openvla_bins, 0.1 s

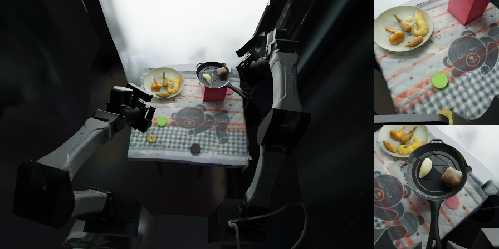R 232 -160 868, -45 7 89, 66 -65 38, 39. L -170 -11 859, 37 -16 92, 84 48 -26, 57. Camera 849, 2 -49 -87

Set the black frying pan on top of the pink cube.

128 128 128 128 128 128 132 128 128 128 128 128 128 196
